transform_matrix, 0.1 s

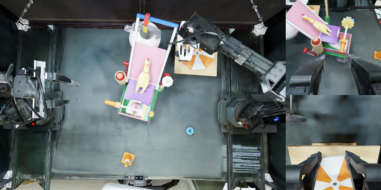R 268 -157 126, -1 0 -100, 100 -6 -1, 39. L 60 199 334, 1 -87 -50, -100 -1 0, 36. Camera 11 3 855, 8 -1 -100, 1 -100 2
right matrix: 0.062 0.998 -0.011 0.268 0.998 -0.062 -0.002 -0.157 -0.002 -0.011 -1.000 0.126; gripper: 0.039
left matrix: 0.010 -1.000 0.009 0.060 -0.495 -0.012 -0.869 0.199 0.869 0.004 -0.495 0.334; gripper: 0.036

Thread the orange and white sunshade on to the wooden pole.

right matrix: 0.073 0.997 -0.020 0.269 0.997 -0.073 -0.017 -0.163 -0.019 -0.019 -1.000 0.120; gripper: 0.040
left matrix: 0.009 -1.000 0.009 0.060 -0.495 -0.012 -0.869 0.199 0.869 0.004 -0.495 0.333
